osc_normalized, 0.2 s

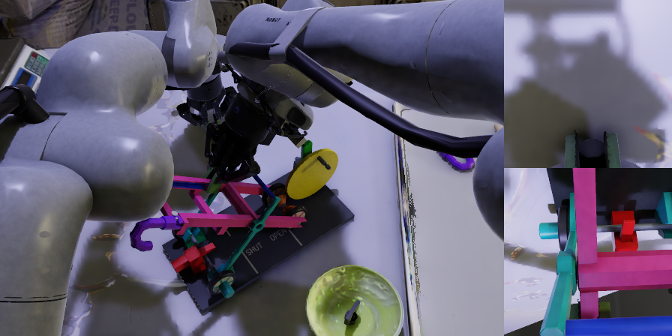R 505 193 156, -42 52 -75, -78 -62 0, 12. L 767 251 18, 2 1 -100, 47 -88 0, 19. Camera -8 13 846, 62 13 -78, 9 -99 -9

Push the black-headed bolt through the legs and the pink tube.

[0.000, 0.000, 0.000, 0.000, 0.000, 0.000, 0.99, -0.092, 0.066, 0.199, -0.037, -0.015, 0.052, 1.00]
